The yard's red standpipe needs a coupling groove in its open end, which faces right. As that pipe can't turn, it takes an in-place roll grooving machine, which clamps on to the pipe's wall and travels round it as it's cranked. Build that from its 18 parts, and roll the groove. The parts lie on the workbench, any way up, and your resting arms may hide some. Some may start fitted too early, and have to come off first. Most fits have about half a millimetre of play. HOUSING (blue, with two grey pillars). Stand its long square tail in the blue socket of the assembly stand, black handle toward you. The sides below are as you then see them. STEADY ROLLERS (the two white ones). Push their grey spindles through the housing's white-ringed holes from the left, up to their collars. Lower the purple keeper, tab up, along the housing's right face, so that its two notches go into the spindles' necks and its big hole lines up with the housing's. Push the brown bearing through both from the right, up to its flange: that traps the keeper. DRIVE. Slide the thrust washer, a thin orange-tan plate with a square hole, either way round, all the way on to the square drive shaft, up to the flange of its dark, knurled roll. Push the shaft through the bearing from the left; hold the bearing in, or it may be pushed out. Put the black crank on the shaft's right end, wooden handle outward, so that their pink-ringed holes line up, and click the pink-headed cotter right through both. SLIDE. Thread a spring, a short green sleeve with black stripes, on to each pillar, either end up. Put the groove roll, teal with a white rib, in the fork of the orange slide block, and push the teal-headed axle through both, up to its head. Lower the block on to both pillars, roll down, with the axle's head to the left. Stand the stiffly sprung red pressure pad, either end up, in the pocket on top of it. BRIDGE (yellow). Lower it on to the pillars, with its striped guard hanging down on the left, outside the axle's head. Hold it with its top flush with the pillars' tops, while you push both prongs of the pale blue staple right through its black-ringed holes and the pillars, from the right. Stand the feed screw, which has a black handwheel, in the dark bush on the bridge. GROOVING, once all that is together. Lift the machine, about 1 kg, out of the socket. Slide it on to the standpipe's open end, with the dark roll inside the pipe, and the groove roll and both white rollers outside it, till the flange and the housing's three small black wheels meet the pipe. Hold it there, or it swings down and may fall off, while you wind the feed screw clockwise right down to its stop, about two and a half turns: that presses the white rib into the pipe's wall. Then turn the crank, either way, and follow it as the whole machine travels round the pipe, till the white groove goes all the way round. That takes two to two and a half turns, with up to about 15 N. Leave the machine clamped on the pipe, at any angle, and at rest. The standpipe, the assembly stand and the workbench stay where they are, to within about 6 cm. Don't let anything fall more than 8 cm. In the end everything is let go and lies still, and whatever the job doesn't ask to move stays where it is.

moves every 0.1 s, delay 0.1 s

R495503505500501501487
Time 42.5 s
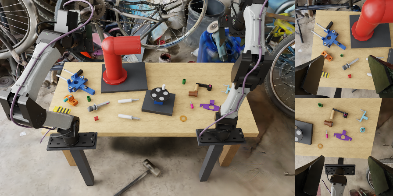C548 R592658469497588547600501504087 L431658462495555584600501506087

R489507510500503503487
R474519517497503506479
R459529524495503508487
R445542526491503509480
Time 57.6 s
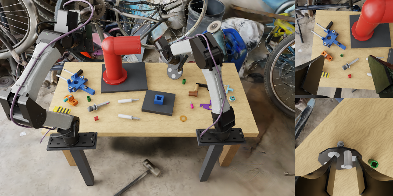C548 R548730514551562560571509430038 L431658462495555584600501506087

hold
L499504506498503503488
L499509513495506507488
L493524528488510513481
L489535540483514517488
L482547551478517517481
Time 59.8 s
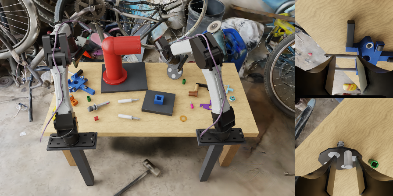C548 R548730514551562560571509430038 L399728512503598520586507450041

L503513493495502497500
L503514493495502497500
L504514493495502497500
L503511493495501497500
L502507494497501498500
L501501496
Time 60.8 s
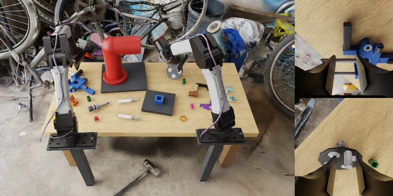C548 R548730514551562560571509430038 L400732511506598517586504449041

L500498498
L500498498
L500498499
hold
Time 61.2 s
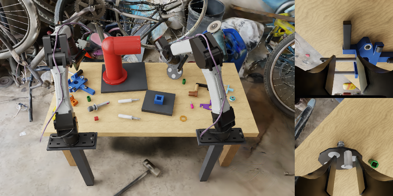C548 R548730514551562560571509430038 L400732511506598517586503449041

hold
L501503504502499501500
L502507509503499502500
L502517511504499502500
L502526513504499502500
L501531510502499502494
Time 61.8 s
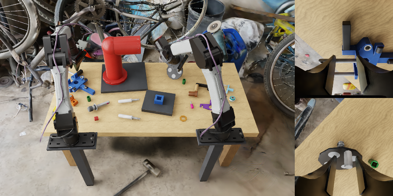C548 R548730514551562560571509430038 L400734512506598519585505448040

L501532506500499501494
L500533504499498501494
L500535501498498501500
L499535497496498500500
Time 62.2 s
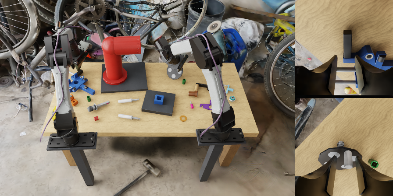C548 R548730514551562560571509430038 L401737514506598521585506447033

L499536494495497500500
L498533493494497500500
L498528493495497500500
L497523495496497500500
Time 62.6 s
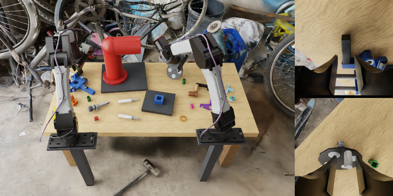C548 R548730514551562560571509430038 L402741513506598519585505447033

L496518496497497500500
L496516497498497501500
L496516497498497500500
L496514498498497501500
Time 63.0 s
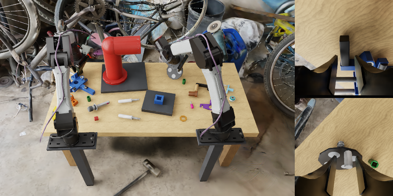C548 R548730514551562560571509430038 L402744512506598516585503447033

L496509500
L496503502
L497496503
L498495504
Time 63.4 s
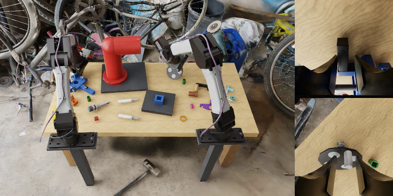C548 R548730514551562560571509430038 L401747511506599514586502449033

L499495504
L499495504
L499495504
L500496503
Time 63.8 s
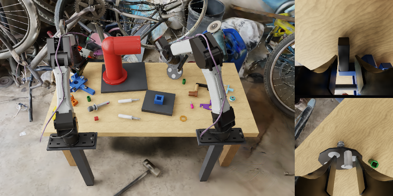C548 R548730514551562560571509430038 L401747511505599514586503449033

L500496503
L501496502
L501496501
L501496501
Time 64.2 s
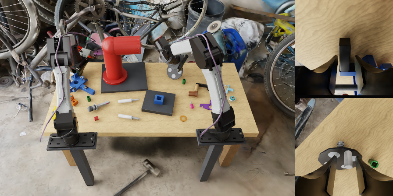C548 R548730514551562560571509430038 L401747512505599515586503449033

L499495502502501499500
L498494503
L498494503
L498494502
L499494502
L499494502
L499494502
L499494503
L499494502
L499495502
L499495502
L499495502
L499495502
L499495502
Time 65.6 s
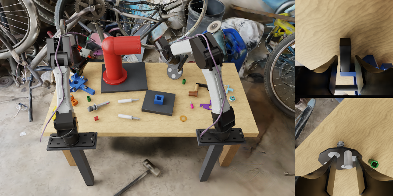C548 R548730514551562560571509430038 L401747512506599515586503448033

L499495502
L498495502
L499495502502499500467
L499495502501499500467
